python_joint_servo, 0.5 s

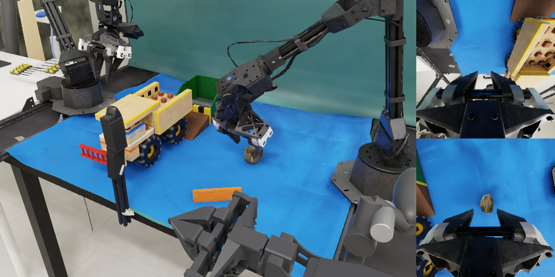R joints 21 14 24 -26 71 136, -30 -151 60, 49 -10 -87, -22 -98 -1, 60. L joints -10 -27 38 -15 77 -97, -92 268 188, -26 0 -97, 0 -100 0, 34. Camera -777 -448 546, 75 42 -51, 49 -87 0
right.servo_j([0.372, 0.242, 0.424, -0.453, 1.239, 2.382])
right.gripper.move(0.060)
left.servo_j([-0.179, -0.477, 0.666, -0.262, 1.345, -1.699])
left.gripper.move(0.034)

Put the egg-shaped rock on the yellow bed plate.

right.servo_j([0.340, 0.277, 0.481, -0.476, 1.159, 2.402])
right.gripper.move(0.061)
